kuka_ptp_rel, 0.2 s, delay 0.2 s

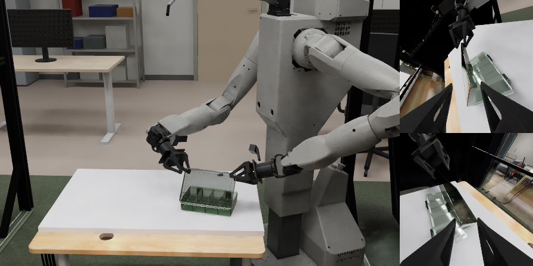R joints -32 -10 41 70 -1 8 77, 554 152 135, -29 87 -40, 89 40 22, 42. L joints -36 77 -16 -123 11 -4 -20, 397 271 137, 82 -49 -31, -56 -55 -62, 55. Camera 1061 1694 881, -33 -88 -34, -94 35 0

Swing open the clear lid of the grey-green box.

R: PTP_REL {A1 -1.57, A2 -2.67, A3 2.13, A4 1.66, A5 1.81, A6 3.03, A7 5.87}
R: GRIP(30.9)
L: PTP_REL {A1 -1.88, A2 3.72, A3 2.71, A4 0.39, A5 14.91, A6 -4.39, A7 2.38}
L: GRIP(29.5)
